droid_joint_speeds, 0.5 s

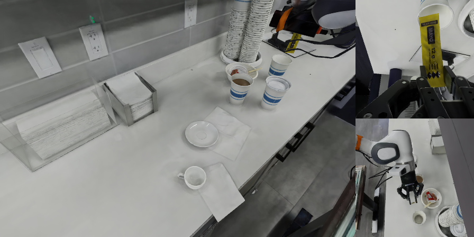R joints -16 -5 8 -121 -50 121 97, 547 -225 283, 11 -68 -72, 98 18 -2, 29. Camera 271 598 574, 52 -44 -73, -64 -77 1

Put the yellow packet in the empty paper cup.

[-0.06, 0.21, -0.05, 0.14, -0.14, 0.03, 0.10, 1.00]
